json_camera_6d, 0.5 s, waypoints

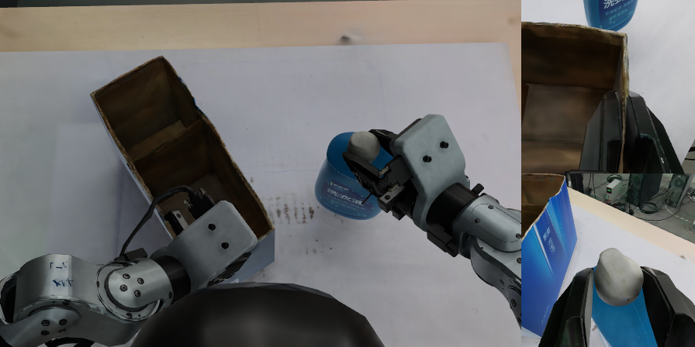R 108 -26 608, -59 -52 62, 77 -58 24, 32. L -21 85 623, 58 -13 80, 57 77 -28, 3. Camera 784, 0 -34 -94
{"right": {"position": [0.108, -0.026, 0.608], "rotation": [-0.235, -0.622, -0.747, 0.774, -0.585, 0.243], "gripper": 0.032}, "left": {"position": [-0.021, 0.085, 0.623], "rotation": [0.586, -0.621, -0.521, 0.566, 0.773, -0.285], "gripper": 0.003}}

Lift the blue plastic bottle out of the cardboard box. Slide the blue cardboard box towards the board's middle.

{"right": {"position": [0.139, -0.038, 0.615], "rotation": [-0.136, -0.672, -0.728, 0.916, -0.364, 0.165], "gripper": 0.000}, "left": {"position": [-0.016, 0.088, 0.623], "rotation": [0.620, -0.575, -0.534, 0.498, 0.814, -0.298], "gripper": 0.000}}
